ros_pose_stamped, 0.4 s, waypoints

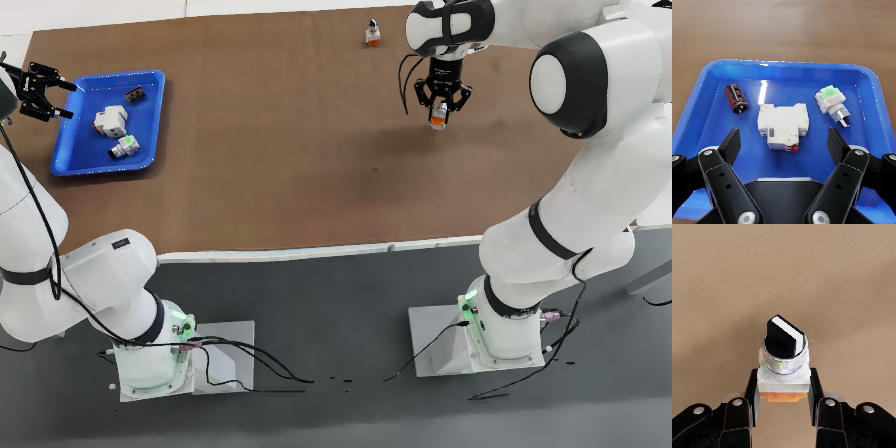R 439 -316 69, -30 -1 -95, -42 -90 14, 37. L 529 589 113, 5 -75 -66, -100 -7 0, 85. Camera -272 -23 967, 43 -1 -90, -7 -100 -2
right_pose: {position: {x: 0.4385, y: -0.3162, z: 0.0687}, orientation: {x: 0.963, y: -0.225, z: -0.146, w: 0.037}}
right_gripper: {position: 0.0374}
left_pose: {position: {x: 0.5292, y: 0.5887, z: 0.1134}, orientation: {x: 0.667, y: -0.622, z: 0.300, w: 0.279}}
left_gripper: {position: 0.0851}

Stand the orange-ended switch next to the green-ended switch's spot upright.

right_pose: {position: {x: 0.4794, y: -0.3143, z: 0.0745}, orientation: {x: 0.942, y: -0.290, z: 0.101, w: 0.139}}
right_gripper: {position: 0.0003}
left_pose: {position: {x: 0.5293, y: 0.5886, z: 0.1135}, orientation: {x: 0.667, y: -0.622, z: 0.300, w: 0.279}}
left_gripper: {position: 0.0859}
